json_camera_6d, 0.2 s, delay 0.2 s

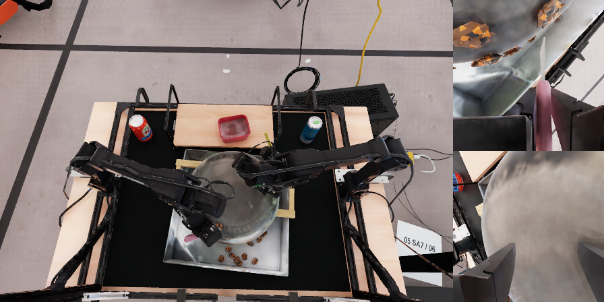R 59 80 861, -50 8 86, 73 57 37, 50. L -72 246 809, 19 74 64, 63 41 -66, 10. Camera 1026, -1 -41 -91
{"right": {"position": [0.059, 0.080, 0.861], "rotation": [0.463, -0.817, 0.344, 0.734, 0.571, 0.367], "gripper": 0.050}, "left": {"position": [-0.072, 0.246, 0.809], "rotation": [0.755, -0.530, 0.386, 0.627, 0.411, -0.661], "gripper": 0.010}}

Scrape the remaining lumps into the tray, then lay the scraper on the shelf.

{"right": {"position": [0.059, 0.082, 0.864], "rotation": [0.462, -0.819, 0.339, 0.742, 0.567, 0.357], "gripper": 0.050}, "left": {"position": [-0.062, 0.225, 0.822], "rotation": [0.748, -0.462, 0.476, 0.641, 0.320, -0.698], "gripper": 0.000}}
